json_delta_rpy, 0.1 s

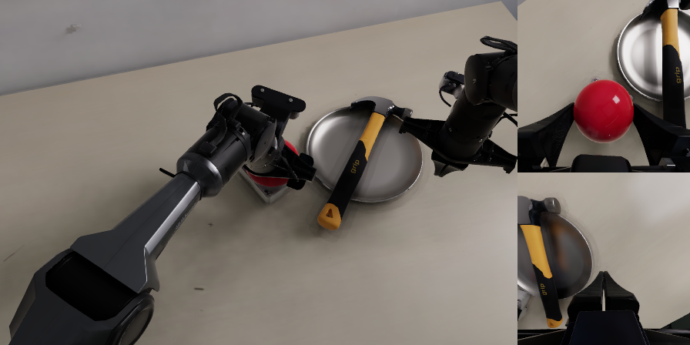R 338 -386 67, 6 -6 -100, -66 -75 0, 0. L 425 -130 45, 31 -26 -91, -65 -76 -1, 90. Camera 14 -4 710, 51 -13 -85, -25 -97 0

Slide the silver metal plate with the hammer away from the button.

{"left": {"position": {"x": -0.4, "y": 0.1, "z": -1.8}, "grip": 0.49}}
